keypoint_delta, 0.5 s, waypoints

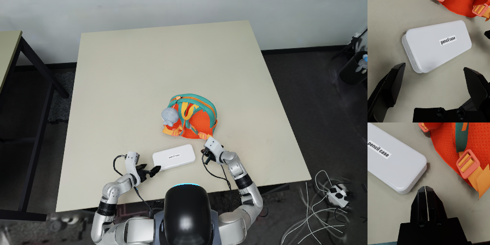R 89 939 325, -65 62 43, 56 1 83, 0. L -144 921 248, 53 59 61, 83 -51 -23, 81. Camera 1004, 0 89 45, 100 0 0

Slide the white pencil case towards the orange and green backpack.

R486526511499500499499500499 L508523513503498500496503502
